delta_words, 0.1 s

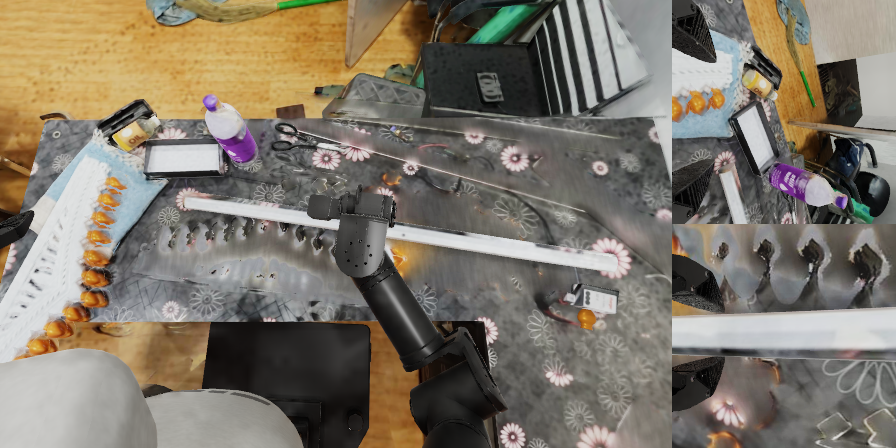R 107 833 218, 19 98 11, 15 -14 98, 46. L -590 600 213, 37 57 74, 90 -1 -44, 92. Camera 854, 0 96 26, 100 0 0

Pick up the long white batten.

R right 1 down 1 away 4 tipaway 0 close 46
